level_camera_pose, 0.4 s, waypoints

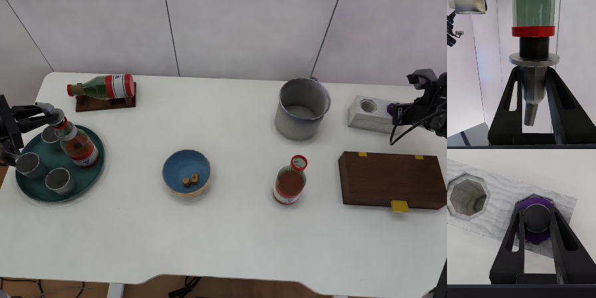R 456 709 505, -9 71 70, 99 0 13, 24. L -367 575 398, 78 34 53, -56 0 83, 24. Camera 790, 0 88 48, 100 0 0
R614677376491571570599500513024 L408644349578534553444500583024

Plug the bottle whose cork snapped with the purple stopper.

R614677376491570571599500513000 L408648349578534552444501583000
